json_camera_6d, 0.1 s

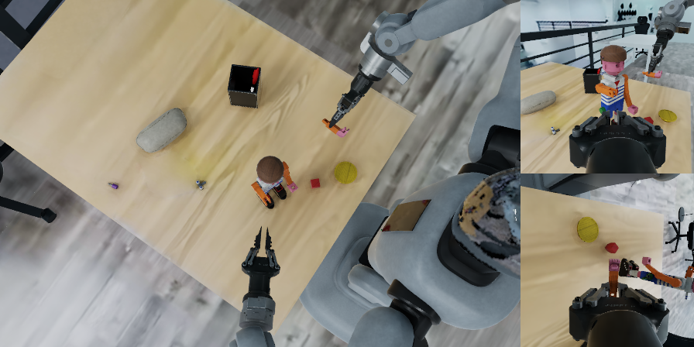R 204 -138 1250, -42 67 61, -49 40 -78, 15. L 10 144 1135, 8 -81 58, 100 8 -3, 13. Camera 1356, -1 -22 -97
{"right": {"position": [0.204, -0.138, 1.250], "rotation": [0.765, 0.625, -0.154, -0.486, 0.404, -0.775], "gripper": 0.015}, "left": {"position": [0.010, 0.144, 1.135], "rotation": [0.018, -0.576, -0.817, 0.996, 0.077, -0.033], "gripper": 0.013}}

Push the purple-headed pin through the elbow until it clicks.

{"right": {"position": [0.200, -0.116, 1.238], "rotation": [0.759, 0.626, -0.178, -0.471, 0.339, -0.814], "gripper": 0.000}, "left": {"position": [0.010, 0.144, 1.135], "rotation": [0.018, -0.575, -0.818, 0.997, 0.077, -0.032], "gripper": 0.012}}
